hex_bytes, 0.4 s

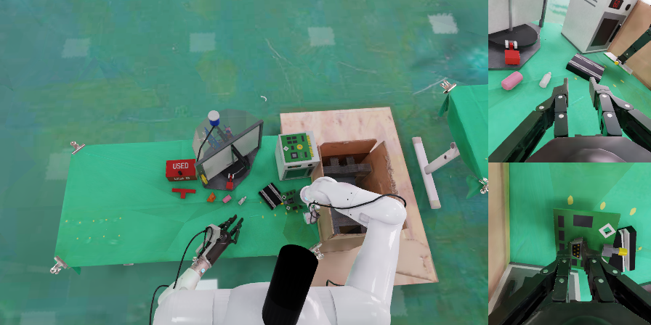R 219 1398 389, -10 98 19, -94 -3 -33, 14. L -34 1360 292, 55 30 78, 82 -34 -46, 29. Camera 1468, -1 93 38, 100 1 0

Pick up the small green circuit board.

69CA5C7984D56BA899FFF87E91E9A184384D4BFB55
